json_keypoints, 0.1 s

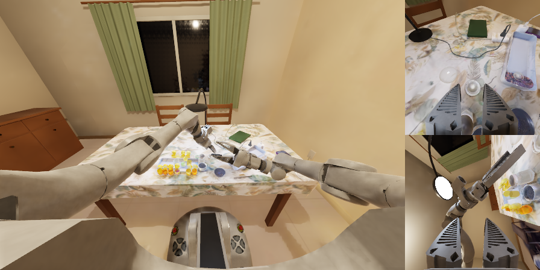R 279 -54 211, 27 93 26, -14 30 -94, 76. L 453 -42 73, 40 -37 -84, -68 -74 0, 69. Base. Camera -235 24 594, 87 -1 -49, -2 -100 -2
{"right": {"points": [247.4, -165.0, 180.1, 286.3, -68.2, 256.5, 272.5, -39.0, 166.1]}, "left": {"points": [405.3, 2.1, 174.3, 422.7, -74.3, 73.2, 482.8, -9.1, 73.1]}, "base": [0.0, 0.0, 0.000]}

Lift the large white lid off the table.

{"right": {"points": [247.3, -164.8, 180.1, 286.2, -68.2, 257.3, 272.2, -38.5, 165.3]}, "left": {"points": [406.6, -1.9, 169.2, 424.7, -78.2, 67.8, 484.9, -11.3, 68.2]}, "base": [-0.3, 0.2, 0.000]}
